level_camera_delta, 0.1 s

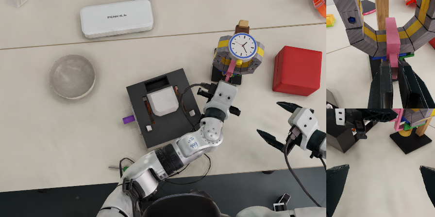R 261 826 179, -70 45 55, 62 1 78, 82. L 160 843 281, 34 29 89, 93 2 -36, 8. Camera 938, 0 97 24, 100 0 0

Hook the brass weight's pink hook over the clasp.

R500500500500500500501 L500499502501500501492
